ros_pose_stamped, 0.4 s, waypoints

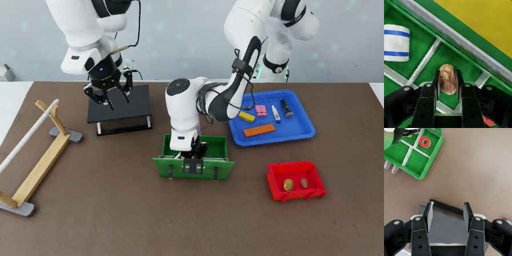R 508 -235 272, 7 17 -98, 45 -89 -12, 46. L 591 -6 19, 21 13 -97, 53 -85 0, 24. Camera 1034 -25 847, -60 1 -80, 1 100 1
right_pose: {position: {x: 0.5078, y: -0.2345, z: 0.2719}, orientation: {x: -0.969, y: -0.228, z: -0.054, w: 0.074}}
right_gripper: {position: 0.0463}
left_pose: {position: {x: 0.5914, y: -0.0062, z: 0.0187}, orientation: {x: -0.954, y: -0.271, z: -0.120, w: 0.035}}
left_gripper: {position: 0.0235}

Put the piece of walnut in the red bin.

right_pose: {position: {x: 0.5078, y: -0.2345, z: 0.2718}, orientation: {x: -0.969, y: -0.228, z: -0.054, w: 0.074}}
right_gripper: {position: 0.0469}
left_pose: {position: {x: 0.5981, y: 0.0231, z: 0.1360}, orientation: {x: -0.963, y: -0.246, z: -0.103, w: 0.034}}
left_gripper: {position: 0.0000}
